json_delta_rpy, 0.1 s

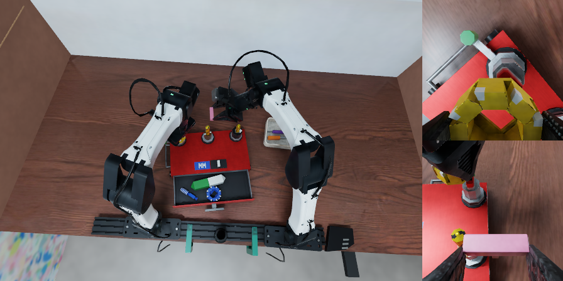R 396 52 198, -8 80 -60, 99 11 2, 45. L 319 185 154, 8 14 -99, 85 -52 -1, 54. Camera -15 52 931, 38 1 -92, 7 -100 1

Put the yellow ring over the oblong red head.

{"right": {"grip": 0.00}, "left": {"position": {"x": 1.7, "y": 1.8, "z": -1.4}, "rotation": {"roll": 0.1, "pitch": 0.2, "yaw": 0.3}, "grip": 0.14}}
